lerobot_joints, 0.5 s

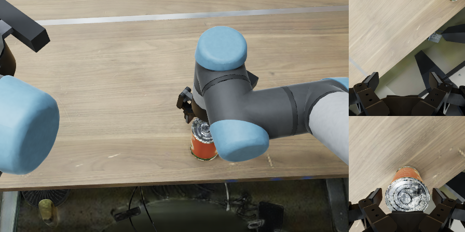R joints -173 -90 132 -132 -90 48, 373 -71 90, 0 0 -100, -66 -75 0, 85. L joints -205 -117 117 -89 -89 17, 325 251 307, 0 1 -100, -67 -75 -1, 85. Camera 7 20 869, 46 -3 -89, -6 -100 0
{"right_j1.pos": -173.2, "right_j2.pos": -89.8, "right_j3.pos": 132.1, "right_j4.pos": -132.4, "right_j5.pos": -89.9, "right_j6.pos": 48.4, "right_grip.pos": 100, "left_j1.pos": -204.9, "left_j2.pos": -117.3, "left_j3.pos": 117.1, "left_j4.pos": -89.5, "left_j5.pos": -89.3, "left_j6.pos": 16.9, "left_grip.pos": 100}

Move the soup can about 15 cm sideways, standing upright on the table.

{"right_j1.pos": -173.4, "right_j2.pos": -87.5, "right_j3.pos": 133.4, "right_j4.pos": -135.9, "right_j5.pos": -89.9, "right_j6.pos": 48.2, "right_grip.pos": 53, "left_j1.pos": -204.9, "left_j2.pos": -117.3, "left_j3.pos": 117.1, "left_j4.pos": -89.5, "left_j5.pos": -89.3, "left_j6.pos": 16.9, "left_grip.pos": 100}
